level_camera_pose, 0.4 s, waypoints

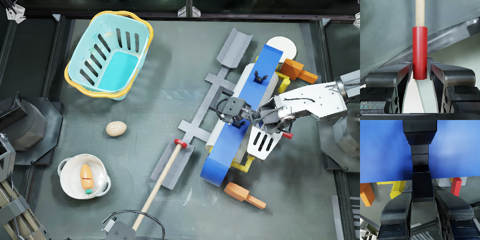R 200 760 232, 2 100 1, 48 -2 88, 23. L -150 792 -33, 15 94 31, 89 1 -46, 20. Camera 855, -1 93 36, 100 1 0
R550690308502600501548498588023 L463698242515594531589501454020

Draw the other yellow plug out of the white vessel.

R547689304500600500547500588024 L463698242515594531589501454000
